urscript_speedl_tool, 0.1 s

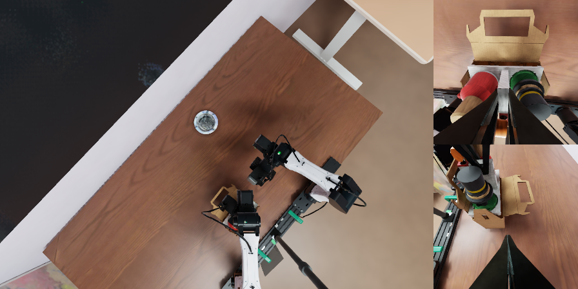R 142 1177 6, -49 65 -57, -75 2 66, 0. L 83 1150 -128, -5 100 0, 62 3 78, 13. Camera 1345, -1 99 13, 100 1 0

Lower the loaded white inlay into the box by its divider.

speedl(in_tool([0.000, 0.000, 0.000, 0.00, 0.00, 0.00]), a=5) # right
rq_move(255) # right
speedl(in_tool([-0.002, 0.002, 0.046, 0.00, 0.00, 0.00]), a=5) # left
rq_move(255) # left
